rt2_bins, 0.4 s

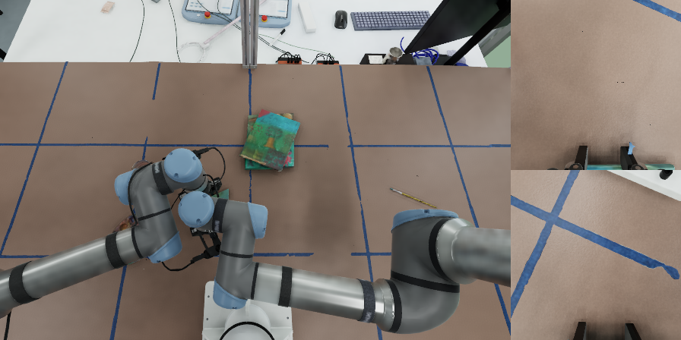R 288 107 14, -1 -1 -100, -39 92 -1, 45. L 395 153 17, 2 1 -100, 40 -91 0, 43. Camera 194 -4 829, 34 -2 -94, -1 -100 2

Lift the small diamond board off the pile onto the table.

0 119 125 128 128 128 128 122 137 133 130 128 128 128 128
